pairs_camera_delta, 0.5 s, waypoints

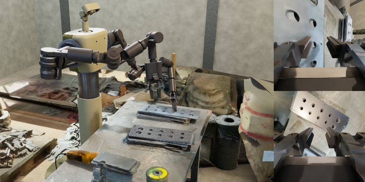R 109 31 1800, 8 98 20, -97 13 -22, 31. L 256 116 2095, 5 91 -41, -25 -39 -89, 38. Camera 900, 0 -94 -34

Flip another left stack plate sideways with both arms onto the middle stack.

R: position x=-2 y=+3 z=+0 rotation rx=+0.0 ry=-0.2 rz=+0.3 grip=+1 | L: position x=+5 y=-1 z=+11 rotation rx=-0.1 ry=+0.1 rz=-0.2 grip=+2
